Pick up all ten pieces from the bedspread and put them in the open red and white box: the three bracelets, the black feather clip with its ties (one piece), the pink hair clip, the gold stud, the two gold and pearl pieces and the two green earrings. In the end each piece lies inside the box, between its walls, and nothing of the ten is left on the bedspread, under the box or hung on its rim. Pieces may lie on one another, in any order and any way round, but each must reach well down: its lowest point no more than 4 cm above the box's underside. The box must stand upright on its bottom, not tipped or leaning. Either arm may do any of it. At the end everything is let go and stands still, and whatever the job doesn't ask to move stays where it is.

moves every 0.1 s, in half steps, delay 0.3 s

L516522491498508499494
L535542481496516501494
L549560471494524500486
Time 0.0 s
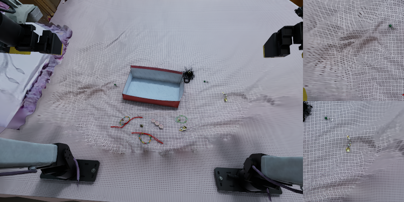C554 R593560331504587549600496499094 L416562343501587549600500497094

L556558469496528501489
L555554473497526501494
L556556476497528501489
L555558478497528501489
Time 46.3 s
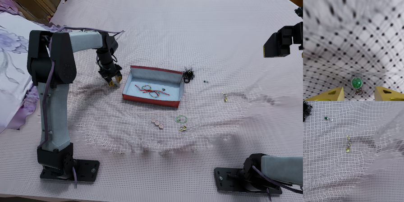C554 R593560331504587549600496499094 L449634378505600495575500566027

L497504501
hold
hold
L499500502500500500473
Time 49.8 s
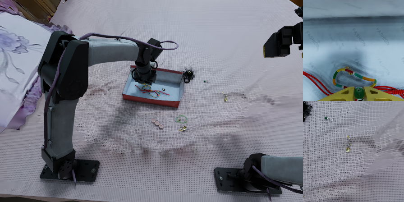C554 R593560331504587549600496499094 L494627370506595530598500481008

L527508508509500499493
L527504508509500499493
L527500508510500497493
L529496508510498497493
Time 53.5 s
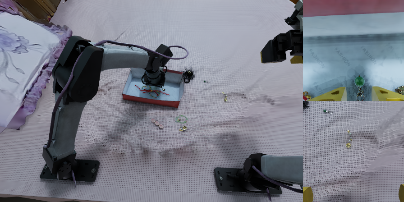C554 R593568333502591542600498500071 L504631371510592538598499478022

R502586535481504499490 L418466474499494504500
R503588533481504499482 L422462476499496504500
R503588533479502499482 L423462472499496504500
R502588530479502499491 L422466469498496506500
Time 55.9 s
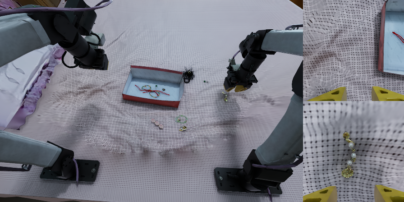C554 R592623352499600499600501500033 L448587354503588548600500492022

L457468482
R499502496 L461468479
R499504496 L459470479494504498500
R499504496 L444462479
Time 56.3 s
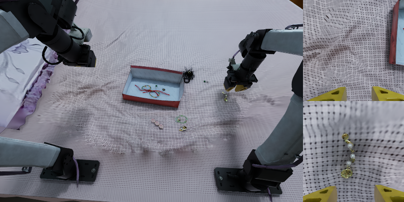C554 R592622353500600499600500500033 L439580351502588548600501495022

R499504497 L461472484
L464472481497506497500
L467476479497506497500
L462472482497504497500
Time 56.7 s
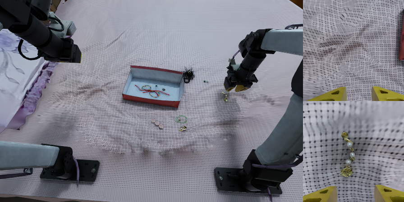C554 R592622352500600498600500500033 L430573348500587549600502497022

L467472486
L484482492497506497500
L489490494496506494500
L491494495496506494500
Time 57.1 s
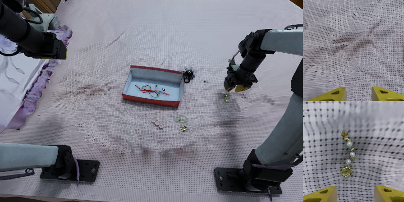C554 R592623352500600498600500500033 L422568345499587549600502498022

L488494498496504494500
L491496501496504494500
L495498502496504494500
L494502504496504494500
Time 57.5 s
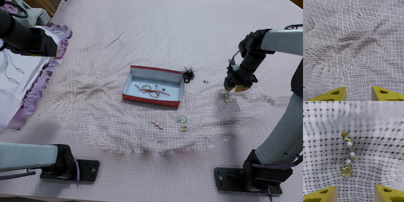C554 R592623352500600498600500500033 L418564343499587550600503498022

L494502506496504494500
L493502508496504494500
L498504510496504494500
L502510511496504494500
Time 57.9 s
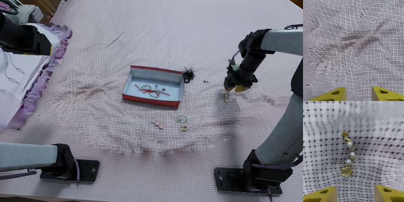C554 R592623352500600498600500500033 L416562341498586550600503499022

L506514513494504494500
L505514515496504494500
L505514515496504494500
L505512515496504494500
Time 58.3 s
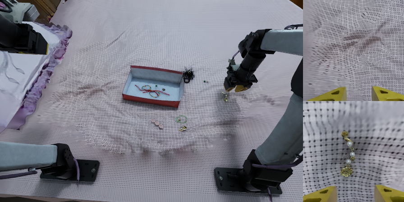C554 R592623352500600498600500500033 L415560341498586551600503498022

L503510514496502494500
L501506509
L501500504
L500496500
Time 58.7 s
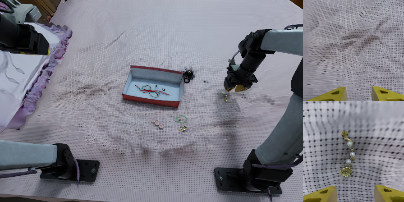C554 R592623352500600498600500500033 L415562342500587549600501497022

L500496500
hold
hold
hold
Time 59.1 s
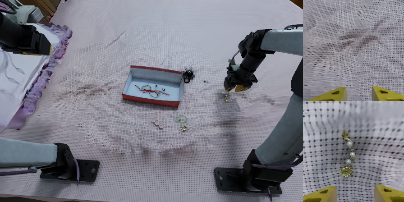C554 R592623352500600498600500500033 L416562342502588548600500497022

R499520504500506500500
R497538509500510500500
R497540509500510500500
R496546505500508500500
R497542503500508500500
R497540503502508501500
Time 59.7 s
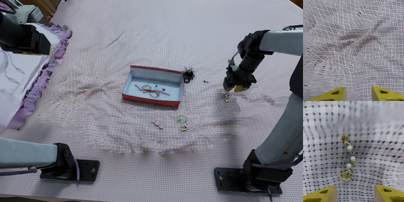C554 R591625353500600498600500498033 L416562342502588548600500497022

R499536504502506501500
R497532501
R499528502
R498526499
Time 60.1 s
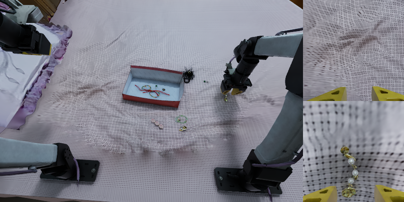C554 R591630354500600497600500495033 L416562342502588548600500497022

R499528497
R499528496
R499524496
R499518496
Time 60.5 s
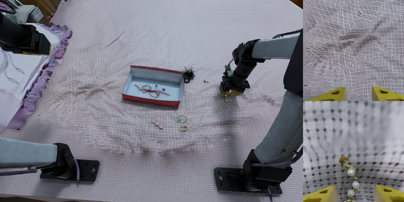C554 R591633354500600498600500494033 L416562342502588548600500497022

R499516496
R499516496
R499516496
R499516496
R499516496
R499516496
R499516496
R498516493
R498516493
R498516493
R498516493
R498516493
R498508493497502501467
R498502493497502501467
R498500493497502501487
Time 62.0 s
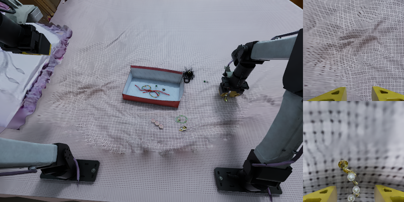C554 R591635354500600498600500493033 L416562342502588548600500497022

R498498493497500501493
R498498493497500501493
R498498493497500501493
R498498493
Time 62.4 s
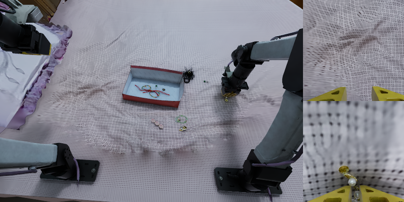C554 R591635355500600498600499493007 L416562342502588548600500497022

R498498493
R498498493
R498498493
R499498496
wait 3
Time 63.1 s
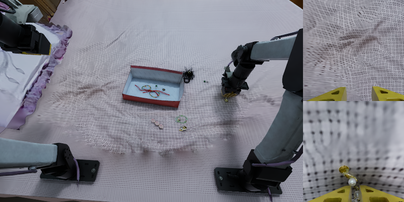C554 R591635354500600498600500493007 L416562342502588548600500497022

hold
R484480503502492501493
R469464504504480499493
R440430508506466500493
R417398517511454500493
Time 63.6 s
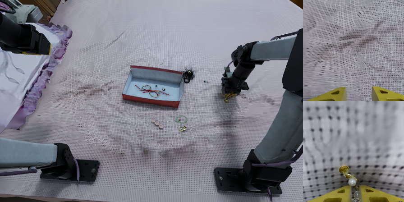C554 R591635354500600497600500493007 L416562342502588548600500497022

R400376523513448498493
R392374522515446501493
R387388512511446500493
R387402506506446500493
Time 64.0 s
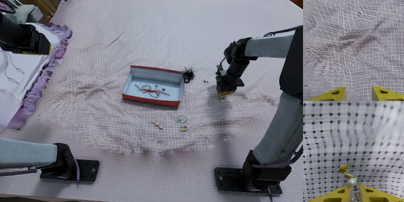C554 R581628354500600496600500509007 L416562342502588548600500497022

R399418502504452499493
R411432504503458499493
R423452502501464498493
R447476500496474499493
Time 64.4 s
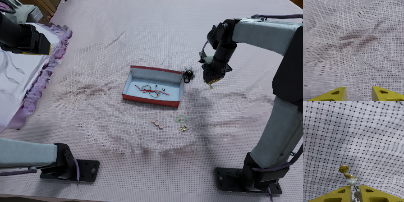C554 R562612358500600503593499537007 L416562342502588548600500497022

R444486501496474499493
R437486505496472499493
R419480511501468498493
R433482508501474498493
